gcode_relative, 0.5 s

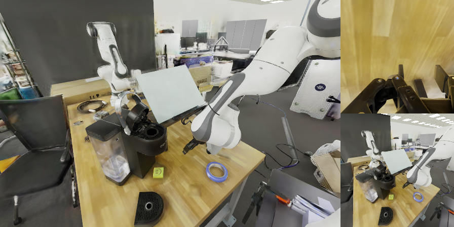R 546 -51 68, 45 16 -88, 0 98 18, 48. Camera 243 395 617, 59 -63 -51, -74 -67 -3

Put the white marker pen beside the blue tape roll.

G91 G1 X-7.5 Y-67.1 Z8.1 A-0.5 B11.1 C-17.7 S47.8
